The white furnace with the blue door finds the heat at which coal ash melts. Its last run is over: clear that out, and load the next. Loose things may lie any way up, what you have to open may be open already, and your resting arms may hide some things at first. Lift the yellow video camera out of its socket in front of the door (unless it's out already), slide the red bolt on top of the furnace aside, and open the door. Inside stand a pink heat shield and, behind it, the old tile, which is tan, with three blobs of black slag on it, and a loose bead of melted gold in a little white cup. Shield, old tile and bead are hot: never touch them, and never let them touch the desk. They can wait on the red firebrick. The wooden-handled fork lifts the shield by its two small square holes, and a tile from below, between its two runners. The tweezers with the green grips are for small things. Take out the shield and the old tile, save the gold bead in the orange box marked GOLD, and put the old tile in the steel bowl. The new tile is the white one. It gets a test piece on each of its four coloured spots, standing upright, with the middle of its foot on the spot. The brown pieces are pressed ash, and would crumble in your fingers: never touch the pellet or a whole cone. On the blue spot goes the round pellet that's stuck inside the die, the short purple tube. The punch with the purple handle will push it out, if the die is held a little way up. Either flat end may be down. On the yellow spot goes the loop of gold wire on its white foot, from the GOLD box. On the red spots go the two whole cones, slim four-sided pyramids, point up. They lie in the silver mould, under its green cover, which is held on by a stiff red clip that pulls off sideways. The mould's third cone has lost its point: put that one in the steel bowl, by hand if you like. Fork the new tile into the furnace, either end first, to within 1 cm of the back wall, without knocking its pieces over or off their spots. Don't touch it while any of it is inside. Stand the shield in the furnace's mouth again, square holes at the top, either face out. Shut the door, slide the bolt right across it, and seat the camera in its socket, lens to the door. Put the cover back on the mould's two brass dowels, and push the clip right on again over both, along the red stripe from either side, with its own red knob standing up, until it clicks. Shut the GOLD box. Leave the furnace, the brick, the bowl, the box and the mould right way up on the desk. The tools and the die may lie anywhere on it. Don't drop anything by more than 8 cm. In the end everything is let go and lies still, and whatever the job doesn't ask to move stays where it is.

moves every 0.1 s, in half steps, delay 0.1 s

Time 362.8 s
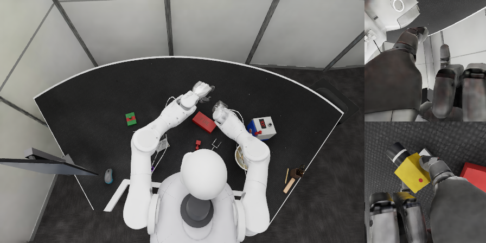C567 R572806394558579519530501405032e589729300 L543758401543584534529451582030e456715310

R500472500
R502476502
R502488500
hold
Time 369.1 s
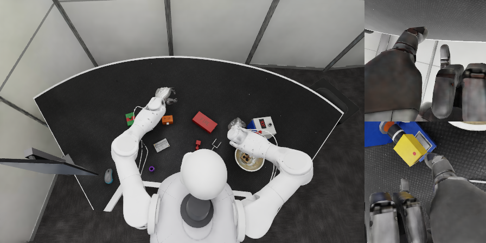C567 R593796357562578509513501401048e620707281 L479784410545584530470483594030e429724302

L200602427466428478500e396516421
L231586407471434482500e410508420
L277564404477444486500e429500427
L338540419485456489500e450496443
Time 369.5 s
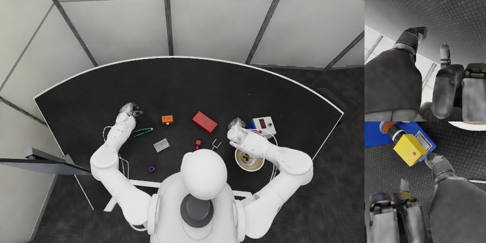C567 R593795357562578509513501401048e620707281 L419804394542585532427511567030e408727287

L406522449492474495500e471496464
L465508480496492498500e489498487
L496502496
hold
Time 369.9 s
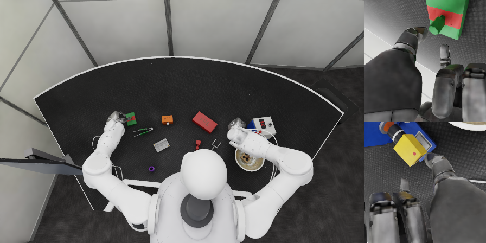C567 R593795357562578509513501401048e620707281 L402808385540585534418518554030e402727280

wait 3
L504510504
L509520507
L508516505
L508514505
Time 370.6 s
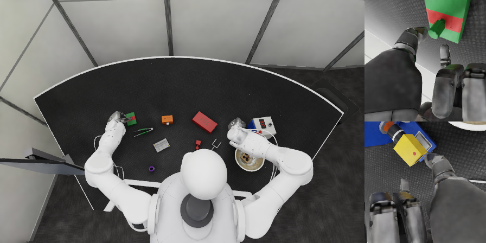C567 R593795357562578509513501401048e620707281 L403810386540585533418518554030e404728281

L509516507
L508514505
L506512506
L506514506
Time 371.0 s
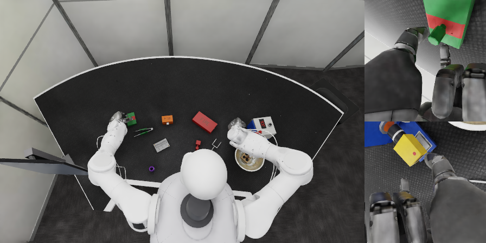C567 R593795357562578509513501401048e620707281 L404813387540585533418518554030e406730283

L508514505
L504510504
L502504502502500500476
L500500500502500500476
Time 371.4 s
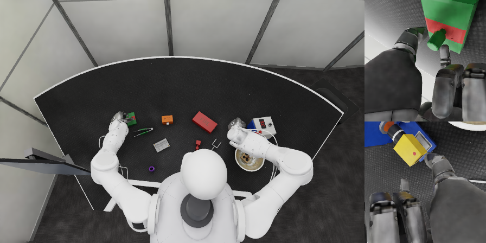C567 R593795357562578509513501401048e620707281 L405816388540585534418518554024e408732285

L500500500500500500493
L500500500500500500494
L500500500500500500494
L500488500
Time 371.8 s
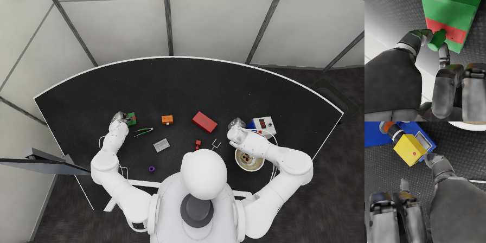C567 R593795357562578509513501401048e620707281 L405816388540585534418518554016e408732284

L500476500
L498470500
L498472500
L498476500
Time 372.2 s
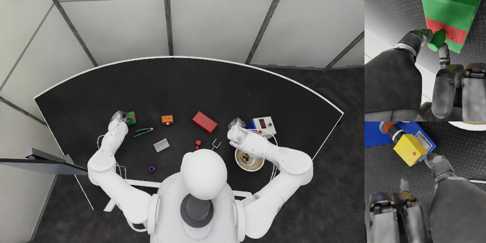C567 R593795357562578509513501401048e620707281 L406811388541585534418518554016e406729283

L498486500
L498496500
hold
hold
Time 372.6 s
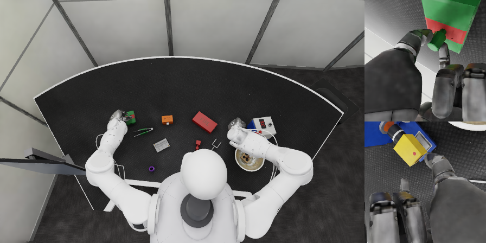C567 R593795357562578509513501401048e620707281 L405809388541585534418518554016e404727282

L518496501502508502490e500496500
L566484497504534506490e496482502
L621470485507564510490e494466502
L661468452507586510490e490454501
L674474407504598506490e488448497
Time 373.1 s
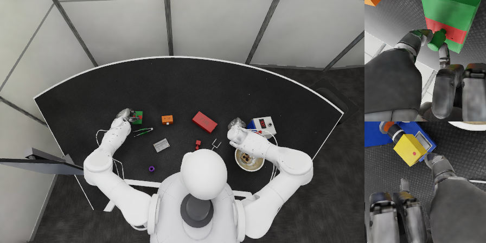C567 R593795357562578509513501401048e620707281 L425805385546586521441512580016e403722283

L663480364500602504490e487446493
L635486336494598500490e487448489
L598488331490584497490e489458487
L564490357490564497490e491468487
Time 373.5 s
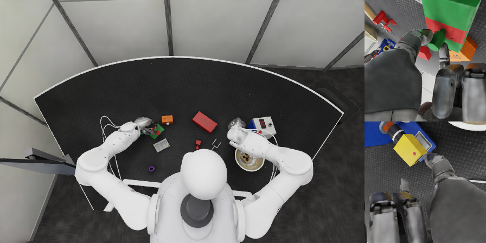C567 R593795357562578509513501401048e620707281 L457802354547587483511513599016e401712281

L532492413494538498490e495482492
L510494469498514498490e498492496
L502498496
hold
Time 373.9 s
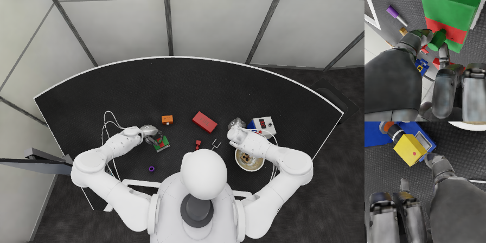C567 R593795357562578509513501401048e620707281 L463800338542585469534517592016e400708280

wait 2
L500508500
L500516498502498500490
L502516498
L500516500
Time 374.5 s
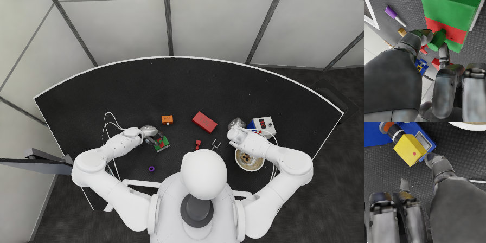C567 R593795357562578509513501401048e620707281 L463802338543585470534516593016e400709280

L500516500
L502512500
L502510500
L500510500
